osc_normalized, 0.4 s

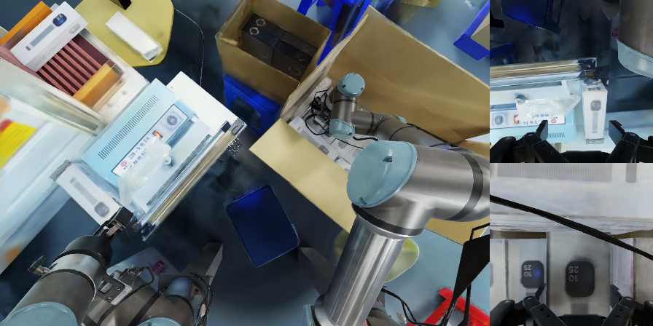R 694 -221 -213, 0 1 -100, 64 77 1, 88. L 258 393 250, 30 32 -90, -73 68 0, 88. Camera 343 73 780, 14 3 -99, 5 -100 -2

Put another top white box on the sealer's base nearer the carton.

[-0.085, 0.071, -0.001, 0.000, 0.000, 0.000, -1.00, 0.000, 0.000, 0.000, 0.000, 0.000, 0.000, -1.00]
